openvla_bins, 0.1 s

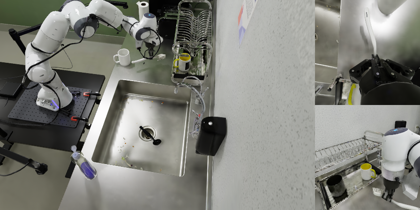R -48 -352 1596, 0 56 83, -9 -83 56, 10. Camera 1194, 0 -57 -82

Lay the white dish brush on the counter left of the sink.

130 122 136 128 129 129 0
